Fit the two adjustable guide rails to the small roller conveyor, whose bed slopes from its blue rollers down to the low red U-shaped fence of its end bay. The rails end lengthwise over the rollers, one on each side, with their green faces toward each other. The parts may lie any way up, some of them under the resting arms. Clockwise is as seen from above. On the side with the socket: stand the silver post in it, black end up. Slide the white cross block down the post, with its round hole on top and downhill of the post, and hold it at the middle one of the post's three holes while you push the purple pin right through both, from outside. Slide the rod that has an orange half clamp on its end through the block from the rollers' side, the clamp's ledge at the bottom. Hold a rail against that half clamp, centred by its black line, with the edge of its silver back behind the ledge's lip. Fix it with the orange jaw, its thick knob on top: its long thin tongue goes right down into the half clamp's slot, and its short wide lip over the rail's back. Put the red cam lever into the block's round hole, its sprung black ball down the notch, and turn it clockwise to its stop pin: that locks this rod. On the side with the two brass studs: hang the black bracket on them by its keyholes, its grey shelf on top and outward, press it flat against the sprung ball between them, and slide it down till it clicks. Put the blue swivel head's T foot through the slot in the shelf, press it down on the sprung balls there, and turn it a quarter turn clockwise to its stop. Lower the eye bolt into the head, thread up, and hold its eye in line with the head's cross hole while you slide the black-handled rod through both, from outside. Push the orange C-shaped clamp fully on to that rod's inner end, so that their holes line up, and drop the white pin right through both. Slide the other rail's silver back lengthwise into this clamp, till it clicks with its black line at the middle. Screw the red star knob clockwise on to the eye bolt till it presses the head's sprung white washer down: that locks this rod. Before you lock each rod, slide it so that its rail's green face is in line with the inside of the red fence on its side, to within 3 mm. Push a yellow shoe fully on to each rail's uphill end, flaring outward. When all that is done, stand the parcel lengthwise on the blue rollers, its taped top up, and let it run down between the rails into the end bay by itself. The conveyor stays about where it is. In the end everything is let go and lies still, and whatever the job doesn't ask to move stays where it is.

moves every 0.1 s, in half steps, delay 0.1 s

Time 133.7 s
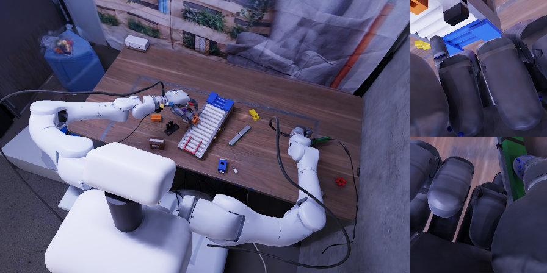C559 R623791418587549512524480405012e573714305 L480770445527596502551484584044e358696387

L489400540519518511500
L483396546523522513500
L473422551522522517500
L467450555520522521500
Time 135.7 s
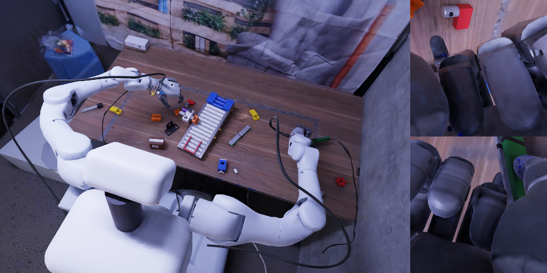C559 R623791418587549512524480405012e573714305 L456783468487595528587497549044e370693397

L494522499499502502500
L494520499
L496518500501502503500
L494518499
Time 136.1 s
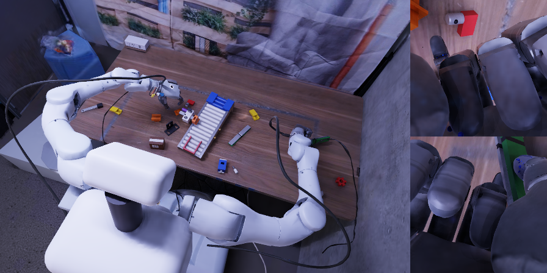C559 R623791418587549512524480405012e573714305 L455786468486595528587498548044e371694397

L495518497
L496512500
L498506499
hold
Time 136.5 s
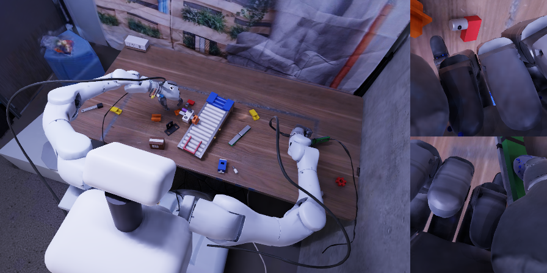C559 R623791418587549512524480405012e573714305 L454788468486595528588499548044e372695398

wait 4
L509508496499500502496
L522514494496500502500
L533520491496500502489
L535524490496500502490
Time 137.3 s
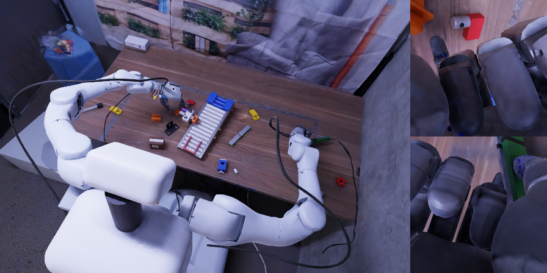C559 R623791418587549512524480405012e573714305 L457790467485595527588500548040e374696398

L523530492496500502494
L510532499
L499528502
L497522501
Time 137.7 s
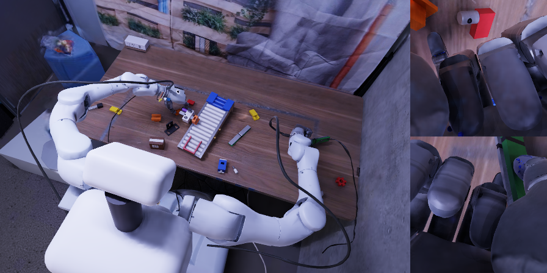C559 R623791418587549512524480405012e573714305 L461795467484595526588502548030e379698400

L499516502
L499510502
L500506500
hold
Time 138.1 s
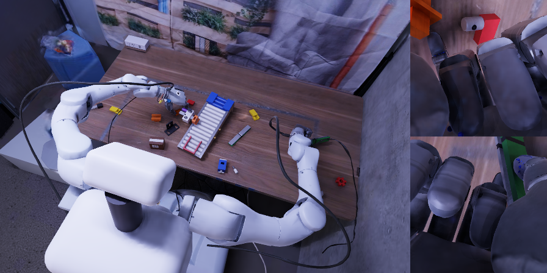C559 R623791418587549512524480405012e573714305 L461798467484595526588502548030e380699400

L500502500500500500471
L499500502500500500471
L497500501500500500488
L498500499500500500488
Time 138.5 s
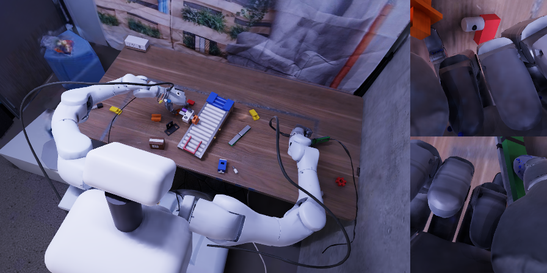C559 R623791418587549512524480405012e573714305 L461798467484595526588502548015e380700400

L498500499500500500488
L498498499
L497494501
L497488501
L498482503
L500472504
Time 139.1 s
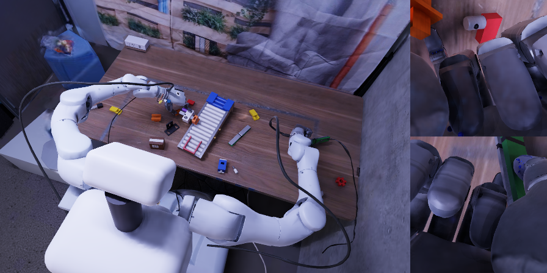C559 R623791418587549512524480405012e573714305 L461797466484595525588502548015e379699400

L500466504
L500462504
L500460504
L500472504
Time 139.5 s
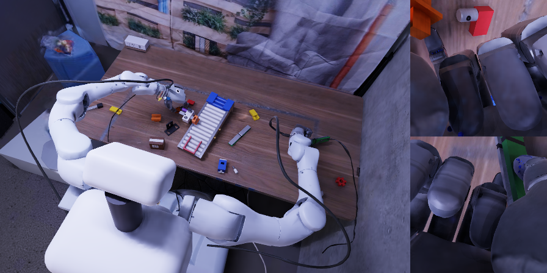C559 R623791418587549512524480405012e573714305 L461792466484595525588502548015e378697400

L500486504
L496496502
hold
hold
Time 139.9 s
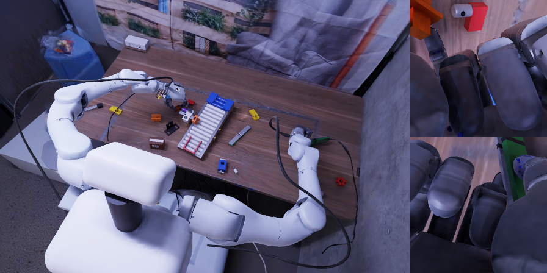C559 R623791418587549512524480405012e573714304 L461790467484595526588502548015e377696400

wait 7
R478498502500496500491 L504480505
R456496505502492501491 L506460510
R434496506502486501491 L508440514
R426496504500486500491 L507434511
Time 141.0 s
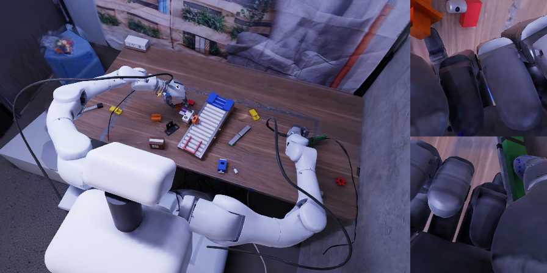C559 R617790419586549515528481406012e573714303 L461785467484595525588502548015e376694400

R441498503500488500491 L507446508500500500490
R440498505500488500491 L505446499499500502490
R434496504500486500491 L506440490498500503490
R424496507502486501491 L508430486496500502490
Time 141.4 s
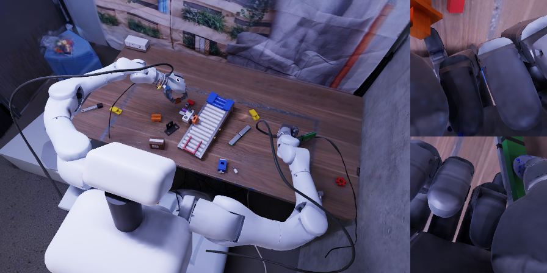C559 R607789420585548522534481408012e574714300 L462776468483596524587504549015e375690400

R424498505502486501491 L509432480495500504490
R423498506502484501491 L509438473497500505490
R424496505500484500491 L512440467495500504490
R424496505500486500491 L513462457492500507490
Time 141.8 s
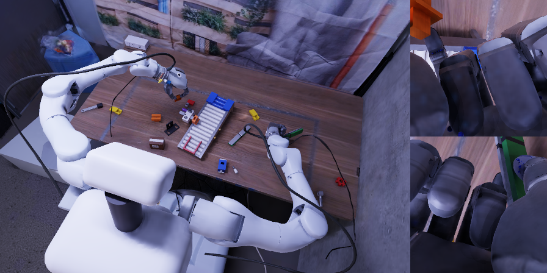C559 R590787422582548532545482412012e574714298 L464762462479596520587509548015e373684400

R424496505502486501491 L516482447490500510490
R421498506501484503491 L520496437489500512490
R422500504502484501491 L525514440490500510490
R423498506502486501491 L528528442491500508490
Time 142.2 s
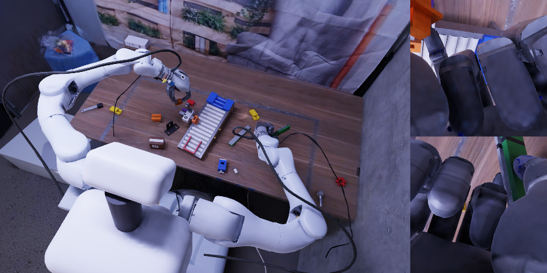C559 R576786424578548541553483417012e573715298 L467758452472595512586519548015e372682400

R421498506503486502491 L527536444491500508490
R420496507503486502491 L538532450494502506490
R421496506503486502491 L550526457
R421496506503484502491 L555522460
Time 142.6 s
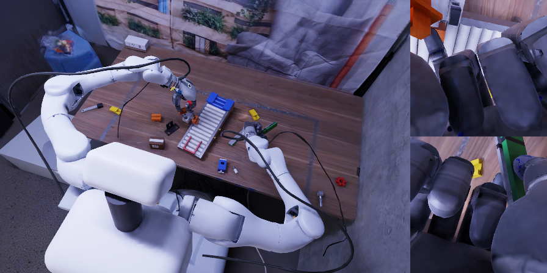C559 R563784425574547548560485421012e572717298 L472763443468594508584524548015e375684401

R423494506503486502491 L533516475
R420496507503486502491 L511510488e509516500
R420494507503486502491 L500506500e503512499
R421494506503486502491 L501504498
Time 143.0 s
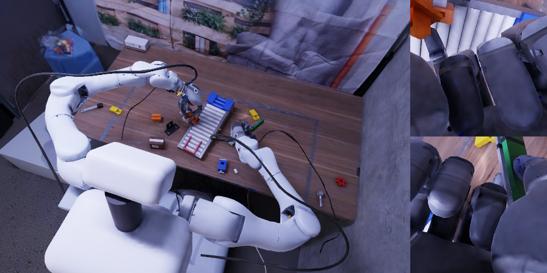C559 R547783427568547557568488428012e571720300 L478765439468594508585525547015e378686402

R422494508505486503491
R423494506505486503491
R421494506505486503491
R420494507505486503491
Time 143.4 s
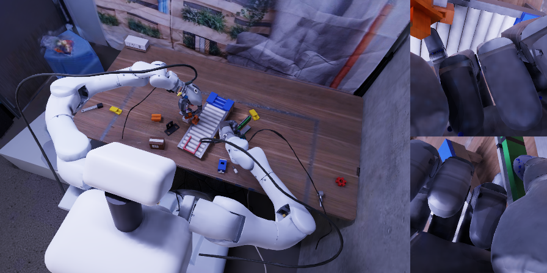C559 R532781428562545564575491434012e568723302 L478765439468594508585525547015e378687402

R418496506504486505491
R418494506504486505491
R420492507505486503491
R421494506505486503491
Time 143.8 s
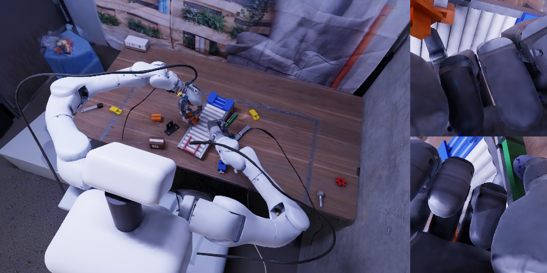C559 R517780430555544571580495441012e565727305 L478766438468594508585525547015e378687402

R421494506507486504491
R418494506507486504491
R418494506506486506491
R424494505506488506491
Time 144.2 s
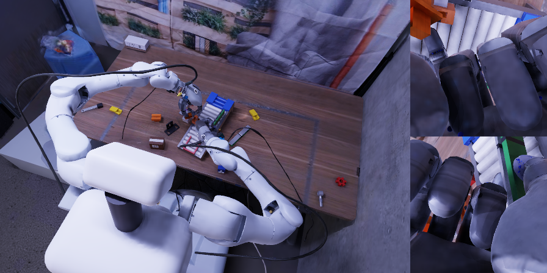C559 R505778431548542577585499447012e562730308 L478766438468594508585525547015e378687402

R440498505505490503491
R448500503503492502491
R457500503503494502491
R471500502
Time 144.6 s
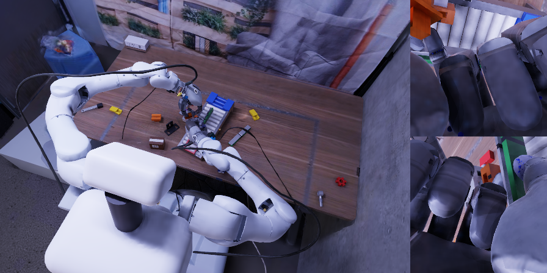C559 R491777432541540582589503454012e558733311 L478766438468594508585525547015e378687402

R482508503e497500510
R485514505e495500509
R486516504
R486514501500498500492
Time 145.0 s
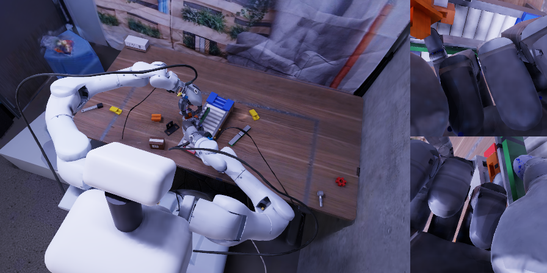C559 R488778433541539583589504455012e557733312 L478766438468594508585525547015e378687402

R487514502
R486514504
R486514504
R490508501
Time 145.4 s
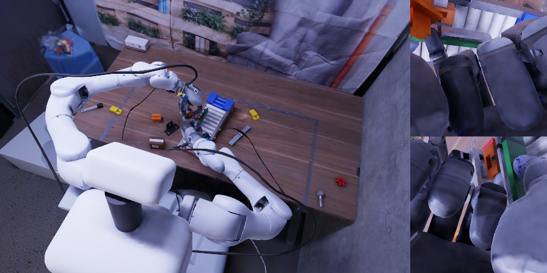C559 R486781434540539583589503455012e555734313 L478766438468594508585525547015e378687402

R494504499
hold
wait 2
R495502501505500503492
R493500505510502503492
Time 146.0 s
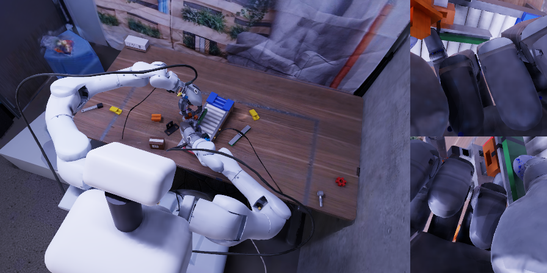C559 R485781434540538583589504455012e555735313 L478766438468594508585525547015e378687402

R494506499
R496508495
hold
hold
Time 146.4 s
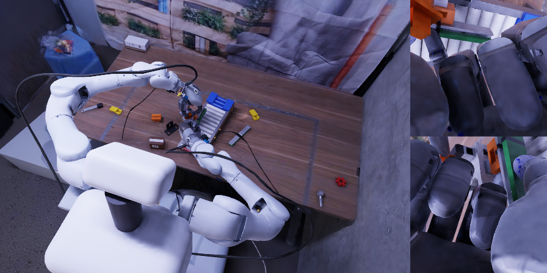C559 R484782434540536584589507455012e554736312 L478766438468594508585525547015e378687402

hold
R503500499
hold
R500500500
R497500501
R496500502
R496502502
R498502503
R499502502
R499502502
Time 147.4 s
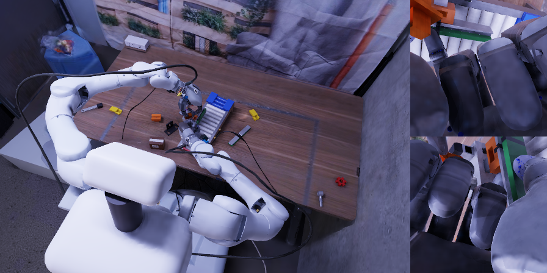C559 R484782435540536584589507455012e553736312 L478766438468594508585525547015e378687402

R499502502
R499502502
R499502502
R500502500
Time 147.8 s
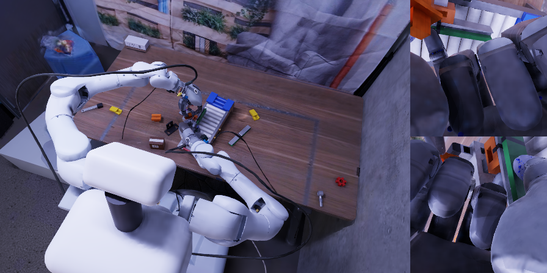C559 R484783435540536584589507454012e553737312 L478766438468594508585525547015e378687402

hold
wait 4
L503500502499490490490
L507498504498480478490
L502500504498476476490
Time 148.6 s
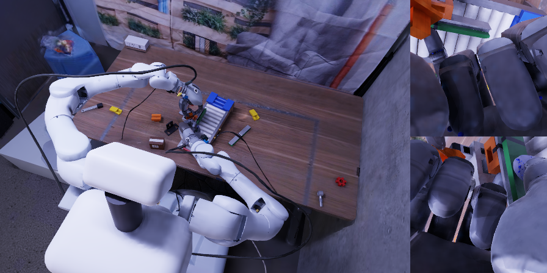C559 R484783435540536584589507455012e553737312 L480765439473596507584520551015e376688401

L499502502498478476490
L501502503498478476490
L501504503498478476490
L499504502498478476490
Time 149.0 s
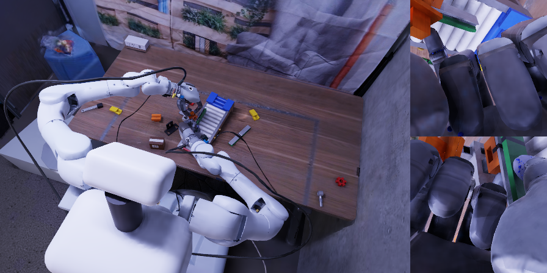C559 R484783435540536584589507455012e553737312 L481765440490599503577506563015e367691396

L500504500497480477490
L499504502497480477490
L501502503497478477490
L499504502497478477490
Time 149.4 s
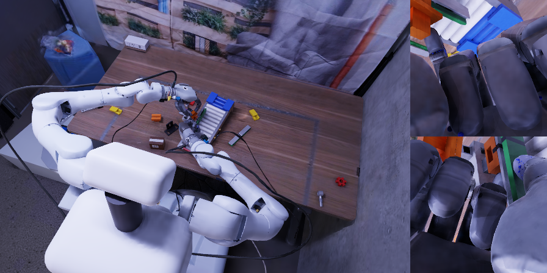C559 R484783435540536584589507455012e553737312 L483764441507600501567494574015e362694391

L503504499498480478490
L503506499498480478490
L503506499497480477490
L498516499496488486490
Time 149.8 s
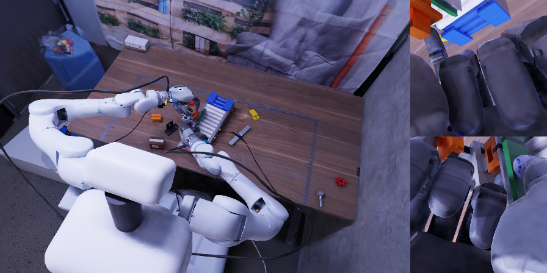C559 R484783435540536584589507455012e553737312 L484764442523597503554485583015e358697387

L497522498499494495490
L499520502
L500518500
L500518500499498497490
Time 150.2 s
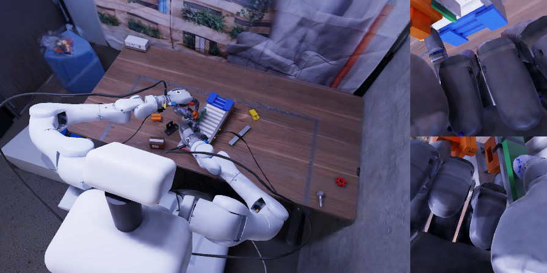C559 R484783435540536584589507455012e553737312 L484767442527596503550483585015e358699385

L502516501e501518494
L501516498
L500508500
hold
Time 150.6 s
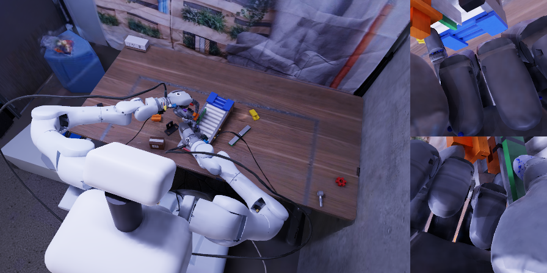C559 R484783435540536584589507455012e553737312 L484770442528596503548483586015e358702385

hold
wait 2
L503504499497502501490
L505508499496504502490
L504506500
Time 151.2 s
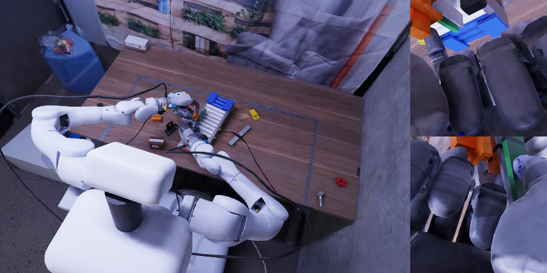C559 R484783435540536584589507455012e553737312 L484771442528596502549484585015e359702385

L502502501
L497504501
hold
hold
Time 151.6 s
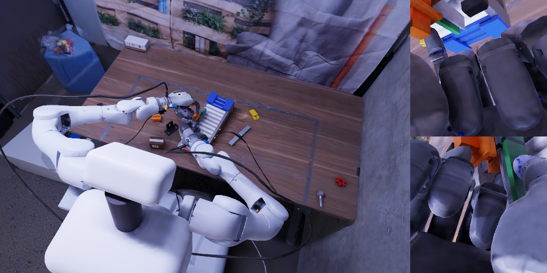C559 R484783435540536584589507455012e553737312 L484772442527596501550485585015e359702385

L497502501
L496502502
L496502502
L496502502
L496502502
